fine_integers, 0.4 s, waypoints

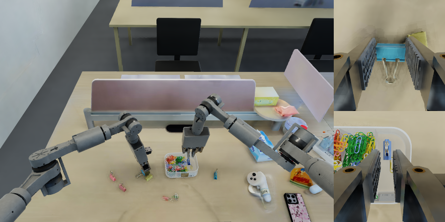R 593 -114 87, 25 2 -97, 6 -100 0, 13. L 556 88 28, 3 -17 -98, -88 -47 5, 31. Camera -91 15 918, 76 -2 -65, -2 -100 1
59349,-11448,8689,-31064,-930,-4011,1300,55648,8814,2837,25802,-15379,1774,3074

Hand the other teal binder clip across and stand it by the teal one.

59349,-11454,8677,-31052,-942,-4045,1431,55619,8964,3784,25837,-15389,1788,2631
